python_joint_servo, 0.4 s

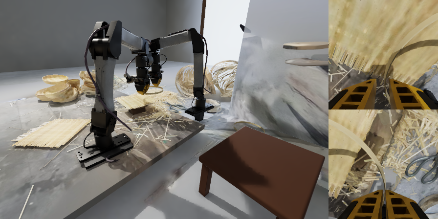R joints 38 95 82 -78 1 11, 234 -133 225, 0 -1 -100, 45 -89 0, 2. L joints -60 104 92 -78 1 -86, 164 16 221, -1 0 -100, 44 -90 -1, 14. Camera -520 437 458, 70 -59 -40, -65 -76 0
right.servo_j([0.655, 1.652, 1.433, -1.359, 0.010, 0.188])
right.gripper.move(0.002)
left.servo_j([-1.052, 1.817, 1.603, -1.364, 0.013, -1.505])
left.gripper.move(0.014)

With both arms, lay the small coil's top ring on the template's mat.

right.servo_j([0.677, 1.684, 1.451, -1.346, 0.010, 0.211])
right.gripper.move(0.000)
left.servo_j([-1.030, 1.795, 1.558, -1.343, 0.011, -1.483])
left.gripper.move(0.000)
